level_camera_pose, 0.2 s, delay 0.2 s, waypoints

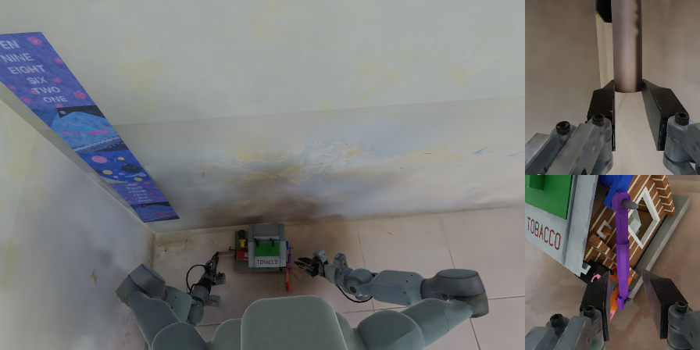R 140 1443 260, -69 62 37, 69 42 59, 27. L -214 1530 301, 22 48 85, 1 87 -50, 20. Camera 1572, -1 91 41, 100 1 0
R535861315431562537569542559027 L447882325522548585501587450020

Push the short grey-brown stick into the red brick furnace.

L448883324523548585501587450000
